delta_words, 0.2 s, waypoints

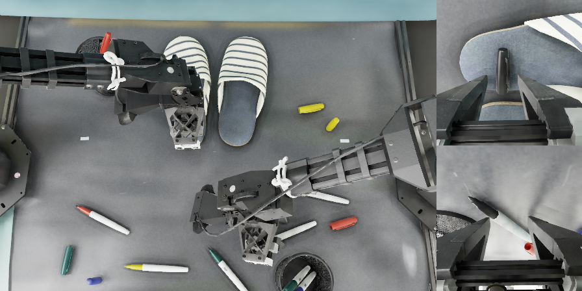R 114 769 52, 47 86 -20, 20 12 97, 40. L -61 745 270, 3 100 1, -3 -1 100, 32. Camera 784, -1 96 28, 100 1 0

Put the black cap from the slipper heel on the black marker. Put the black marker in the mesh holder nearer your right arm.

R right 5 down 3 near 3 tipnear 1 open 1 L left 5 down 6 near 1 tipleft 1 open 1
